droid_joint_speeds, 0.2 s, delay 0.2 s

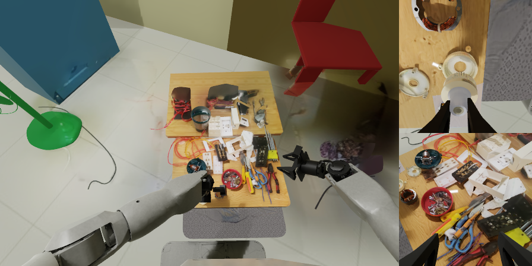R joints 9 -44 17 86 -15 -6 41, 472 -298 256, 44 64 -63, 82 -57 -1, 61. L joints 21 25 -72 -75 -25 46 47, 375 47 98, 0 0 -100, -100 0 0, 17. Torso joints -414. Base. Camera 158 59 1059, 50 0 -86, -1 -100 -1

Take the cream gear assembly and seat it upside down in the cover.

[0.00, -0.01, 0.00, 0.00, 0.01, 0.00, 0.00, 0.31, -0.03, -0.03, 0.00, 0.09, 0.00, -0.04, -0.02, 0.88, 0.000, 0.000, 0.000, 0.00]
